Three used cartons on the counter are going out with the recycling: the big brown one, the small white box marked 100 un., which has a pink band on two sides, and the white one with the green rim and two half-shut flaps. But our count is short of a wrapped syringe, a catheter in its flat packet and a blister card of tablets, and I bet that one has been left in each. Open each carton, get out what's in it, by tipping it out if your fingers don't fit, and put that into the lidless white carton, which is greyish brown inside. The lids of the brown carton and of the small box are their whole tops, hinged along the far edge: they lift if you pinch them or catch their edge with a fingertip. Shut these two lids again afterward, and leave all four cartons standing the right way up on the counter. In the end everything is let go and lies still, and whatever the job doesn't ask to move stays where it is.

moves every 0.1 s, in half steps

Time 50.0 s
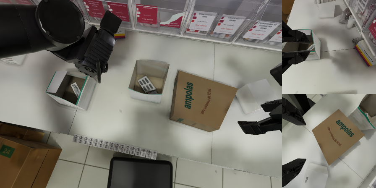C570 R582633277488598518585500553094e620560203 L442634320454584530581553476023e412543263

Re486462484 L384522462517500526506e458472457
R506498499 L382540459518500530512
L390548464517500526509
L423550480508500515506
Re484464486 L449548494e506496501
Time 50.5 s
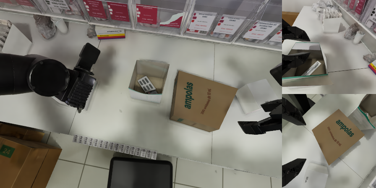C570 R582633278489598518585500553094e618556202 L418645314440569540569570484034e403542258

Re482458484 L470532504e522484501
R508498497 L476512505
L485484506500502502473
L482462502500500500473
Re482466488 L489466505502498500472
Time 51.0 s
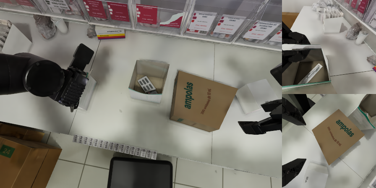C570 R582633277488598518585500553094e616552200 L413644315439569540569571483009e404539256

Re480462488 L495486505502500500486e509482489
R506500497 L496494502499502490495e489488479
L494494501493502479500
L484488502486500455500
L478484505482500438500
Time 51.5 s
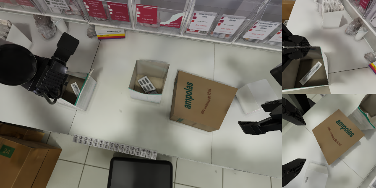C570 R582633277489598518585500553094e614548199 L410641316457583536582553476002e394540247

Re485476494 L472484506481498428498e376574427
Re485476494 L471486508480498426498e391598450
L471492512480498424498
L470496514480498424498
L468502514479498428498
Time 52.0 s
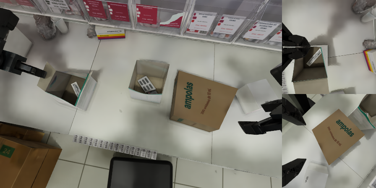C570 R582633277489598518585500553094e613545198 L404639317517597518595489470002e374558238

L471506512476498426498
L474508505480500440498
L476508501482500452498e508520527
Re492488497 L482506500488500471522
Re492488497 L490508499495498493522
